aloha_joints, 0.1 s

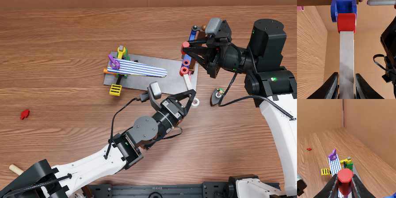R joints 5 79 73 -22 -55 -23, 360 -81 345, 44 85 -27, 89 -46 0, 17. L joints -56 82 34 48 -8 -88, 263 -92 251, 67 -74 0, -1 -2 100, 20. Camera 27 32 912, 33 -1 -95, -2 -100 0
[-0.981, 1.425, 0.585, 0.841, -0.142, -1.532, 0.21, 0.094, 1.370, 1.276, -0.385, -0.959, -0.396, 0.19]

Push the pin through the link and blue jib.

[-0.980, 1.440, 0.589, 0.826, -0.204, -1.547, 0.00, 0.094, 1.370, 1.276, -0.385, -0.959, -0.396, 0.00]
